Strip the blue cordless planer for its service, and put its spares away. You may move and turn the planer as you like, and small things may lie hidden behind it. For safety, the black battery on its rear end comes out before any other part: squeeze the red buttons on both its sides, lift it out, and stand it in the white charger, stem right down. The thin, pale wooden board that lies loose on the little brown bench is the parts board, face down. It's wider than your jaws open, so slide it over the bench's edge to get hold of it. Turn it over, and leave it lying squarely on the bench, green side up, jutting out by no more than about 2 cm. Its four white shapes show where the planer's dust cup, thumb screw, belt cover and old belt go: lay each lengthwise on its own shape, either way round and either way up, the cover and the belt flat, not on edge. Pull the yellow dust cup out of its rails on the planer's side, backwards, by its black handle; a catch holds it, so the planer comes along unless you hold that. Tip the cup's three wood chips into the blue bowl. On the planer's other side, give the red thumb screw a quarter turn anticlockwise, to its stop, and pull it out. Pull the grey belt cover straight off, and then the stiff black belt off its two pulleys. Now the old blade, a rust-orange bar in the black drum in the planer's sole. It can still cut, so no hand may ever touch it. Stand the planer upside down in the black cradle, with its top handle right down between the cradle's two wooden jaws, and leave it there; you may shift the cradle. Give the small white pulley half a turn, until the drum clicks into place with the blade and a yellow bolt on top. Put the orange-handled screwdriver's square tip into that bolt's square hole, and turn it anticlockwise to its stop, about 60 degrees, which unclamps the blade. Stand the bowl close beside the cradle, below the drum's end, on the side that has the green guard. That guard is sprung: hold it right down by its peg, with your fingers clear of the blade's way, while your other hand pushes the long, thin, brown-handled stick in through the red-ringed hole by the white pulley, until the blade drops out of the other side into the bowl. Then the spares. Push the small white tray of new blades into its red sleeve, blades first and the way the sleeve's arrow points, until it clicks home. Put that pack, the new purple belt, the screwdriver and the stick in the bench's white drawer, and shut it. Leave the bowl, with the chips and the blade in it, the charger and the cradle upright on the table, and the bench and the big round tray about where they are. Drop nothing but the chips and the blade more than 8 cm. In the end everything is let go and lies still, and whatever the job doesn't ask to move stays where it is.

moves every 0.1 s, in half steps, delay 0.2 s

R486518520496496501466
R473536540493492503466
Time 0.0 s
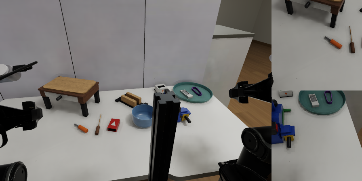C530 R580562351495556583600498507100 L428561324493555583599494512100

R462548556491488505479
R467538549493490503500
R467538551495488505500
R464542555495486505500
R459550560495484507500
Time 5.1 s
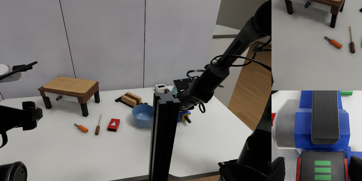C530 R539609395485576563597500524066 L428561324493555583599494512100

R506498503
R506498503
R506498503
R504498503
hold
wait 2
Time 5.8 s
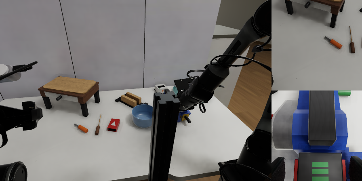C530 R540609395485576563597500523066 L428561324493555583599494512100

R500500500500500500460
R500498500500500500460
R500498500500500500460
R500500500500498500461
R500500500500498500461
R498500500500498500461
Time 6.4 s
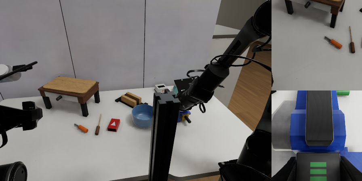C530 R540609395486576563598500522040 L428561324493555583599494512100

hold
hold
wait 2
R500480498
R500460498
R500446498
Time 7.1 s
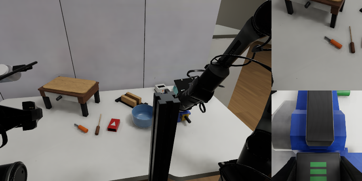C530 R540609395485576563597500523040 L428561324493555583599494512100

R498442498
R469438489500494514490
R439436479499486526490
R423446499501482531490
R420454527503480527490
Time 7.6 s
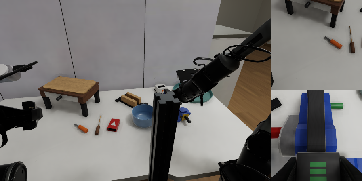C530 R539598395483575564597502523040 L428561324493555583599494512100

R437466536505484519490
R454482553504488513490
R466496565501492506490
R470502578499492506490
R478502557499494504490
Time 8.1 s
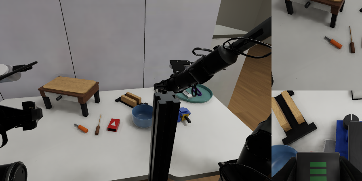C530 R528589400466569565593515533040 L428561324493555583599494512100

R488504559498494502490
R495508566
R496510583496498497490
R497508566
R507512564497500495490
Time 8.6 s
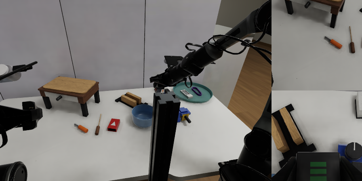C530 R524590414463568563592517536040 L428561324493555583599494512100

R515518568497500493490
R521520579497500491490
R518518562497500493490
R522520561497504491490
R528526564496506489490
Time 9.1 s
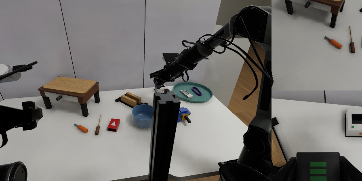C530 R526592431466570563592513536040 L428561324493555583599494512100

R532530571496508487490
R529524558496506489490
R526522551498506489490
R523518545497506491490
R521516540497506493490
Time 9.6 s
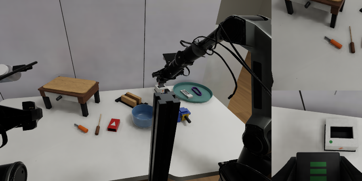C530 R532597444473573563594507533040 L428561324493555583599494512100

R520514534499506494490
R516512527499504496490
R512510522499504496490
R509508520
R509506518
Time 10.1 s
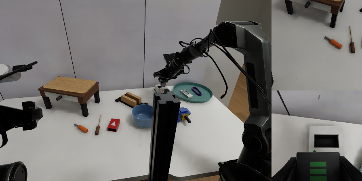C530 R536600451478575563595503530040 L428561324493555583599494512100

R509506518498504498490
R509506518
R506506513
R505504509
R503502505
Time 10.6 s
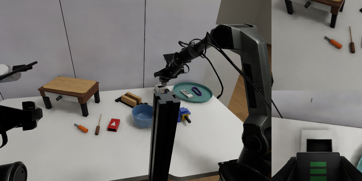C530 R538602454481576563596500528040 L428561324493555583599494512100

hold
hold
hold
hold
hold
hold
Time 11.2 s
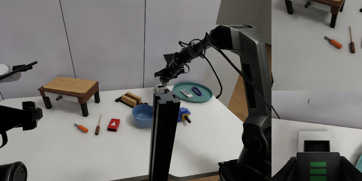C530 R538602455482576563596500528040 L428561324493555583599494512100

hold
R494506521
R489512543
R485520554
R485522554500500498490
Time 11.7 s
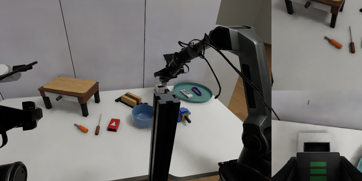C530 R538602456482576563596500528040 L428561324493555583599494512100

R490528533
R496530513
R500524500
R500514498
R501506494
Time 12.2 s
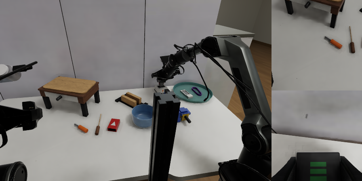C530 R536608464482576562596500528040 L428561324493555583599494512100

R502506488
R502512488
R501512494
R498510498
R498514498
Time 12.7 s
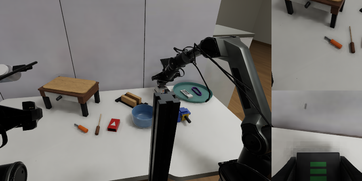C530 R536611463482577562596500528040 L428561324493555583599494512100

R498518498
R498522498
R498522498
R498514498
R498508498
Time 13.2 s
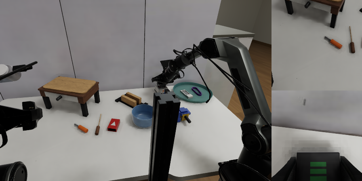C530 R536614463483576562596499528040 L428561324493555583599494512100

R498504498
hold
R498504498
hold
hold
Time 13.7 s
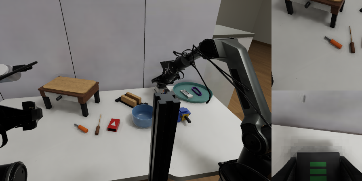C530 R536615463482576563596499528040 L428561324493555583599494512100

hold
hold
hold
R500500500500500500525
R500500500500500500525
R500500500498500500521
